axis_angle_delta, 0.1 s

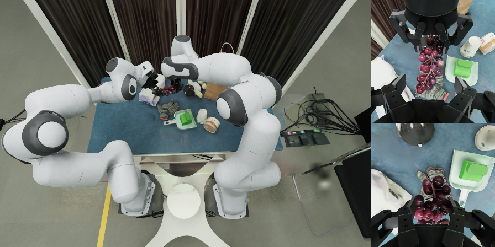R 527 72 203, -8 15 -99, -88 -48 0, 49. L 481 148 256, 29 -48 -83, -86 -50 0, 79. Camera -196 -7 1159, 46 1 -89, 3 -100 1

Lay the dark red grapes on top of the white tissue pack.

right position: -0.2 -0.1 0.1; rotation: -0.89 -0.46 -0.05 0.2; gripper: 0.9
left position: 0.0 0.0 0.0; rotation: 0.93 0.35 -0.09 0.1
